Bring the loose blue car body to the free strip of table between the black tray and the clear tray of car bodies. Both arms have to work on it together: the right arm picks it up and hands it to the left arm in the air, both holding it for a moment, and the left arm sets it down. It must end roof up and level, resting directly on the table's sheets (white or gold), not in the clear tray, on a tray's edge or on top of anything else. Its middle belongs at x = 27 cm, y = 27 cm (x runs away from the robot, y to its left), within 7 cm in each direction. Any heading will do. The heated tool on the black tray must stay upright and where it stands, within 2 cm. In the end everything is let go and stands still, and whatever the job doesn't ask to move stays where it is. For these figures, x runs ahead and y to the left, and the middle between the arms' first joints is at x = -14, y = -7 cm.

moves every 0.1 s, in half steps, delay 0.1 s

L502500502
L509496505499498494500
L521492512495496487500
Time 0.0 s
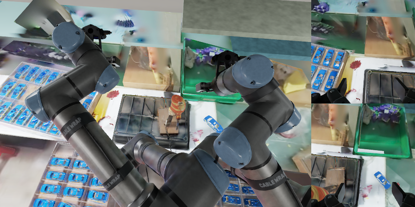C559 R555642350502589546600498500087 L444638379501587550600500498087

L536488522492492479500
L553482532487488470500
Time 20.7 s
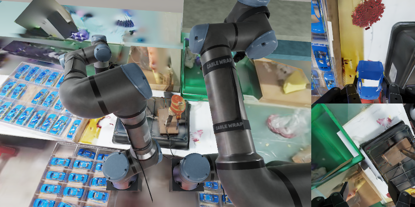C559 R554640381484598513438500422076 L422709387495587451599499487046

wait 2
L498512498
L498524496
L499536494
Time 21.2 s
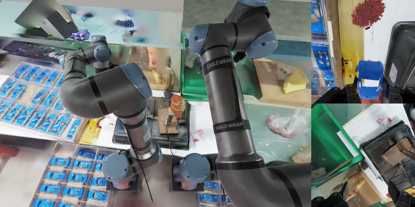C559 R554640381484598513438500422076 L422710387495587451599499488046

L497544492
L497548490
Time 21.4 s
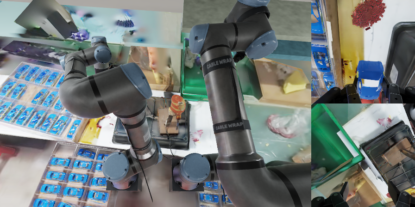C559 R554640381484598513438500422076 L422712387495587451599499488046

L497540492
L497540492
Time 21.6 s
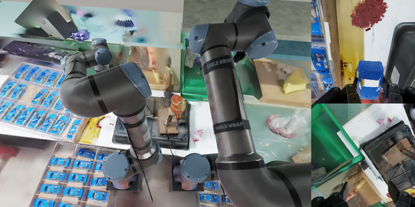C559 R554640381484598513438500422076 L422715386495587451599499488046

L499540492
L499544492
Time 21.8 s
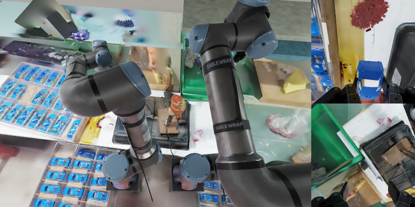C559 R554640381484598513438500422076 L422717386495587451599499488046

L499548490
L497550490
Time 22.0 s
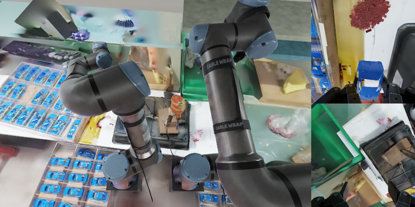C559 R554640381484598513438500422076 L422720385495587451599499488046

L499540492
L499540494
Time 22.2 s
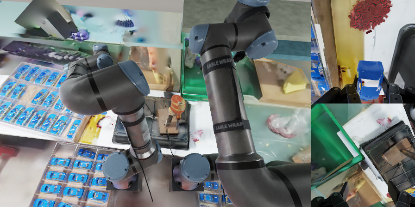C559 R554640381484598513438500422076 L422722385495587451599499488046

L498542496
L498546498
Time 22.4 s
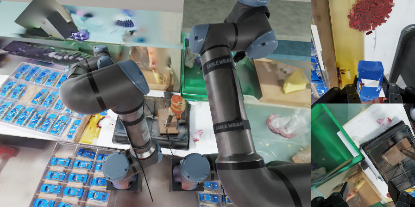C559 R554640381484598513438500422076 L422725384495587451599499488046

L498548498
L498550500
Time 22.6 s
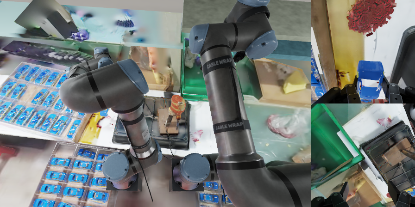C559 R554640381484598513438500422076 L422727384495587451599499488046

L500550500
L500548500
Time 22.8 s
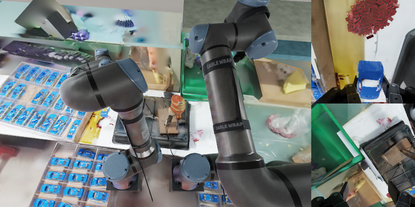C559 R554640381484598513438500422076 L422730384495587451599499488046

L500542500
L500536498
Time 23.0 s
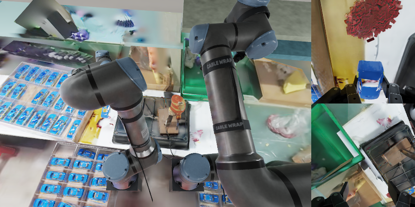C559 R554640381484598513438500422076 L422732384495587451599499488046

L500528498
L500522498
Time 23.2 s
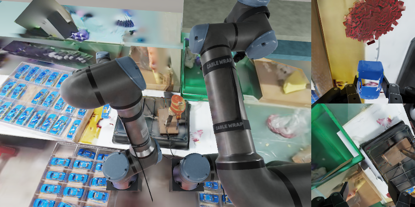C559 R554640381484598513438500422076 L422735384495587451599499488046

L500516500
L500512500
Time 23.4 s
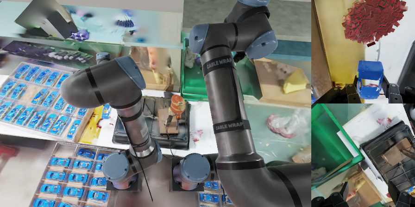C559 R554640381484598513438500422076 L422736384495587451599499488046

L500508500498500500522
L500504500498500500522
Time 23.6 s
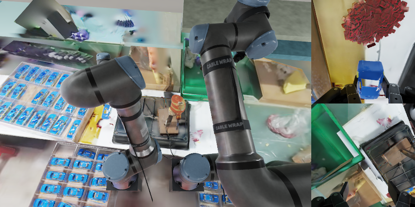C559 R554640381484598513438500422076 L422736384495587451599499488046

L500502500500500500522
L500500500500500502522
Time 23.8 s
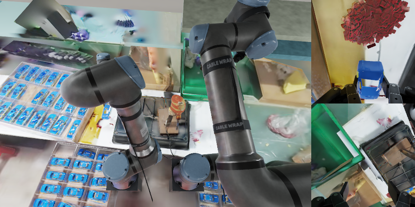C559 R554640381484598513438500422076 L422737384495587450599499488046

L500494500500500502522
L500490500500500502506
